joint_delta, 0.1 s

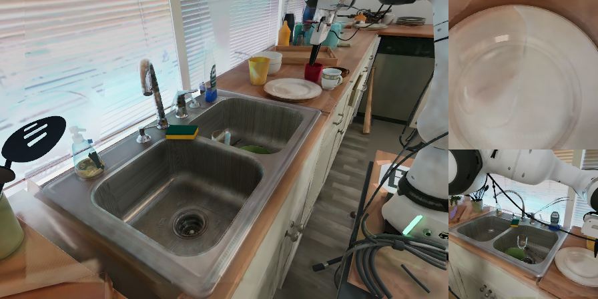R joints -33 26 -22 -86 18 111 -18, 462 -504 132, 12 9 -99, 7 -99 -8, 29. Camera 199 654 445, 45 -68 -58, -85 -53 -3

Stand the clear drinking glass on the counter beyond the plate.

R565472540408469593614501
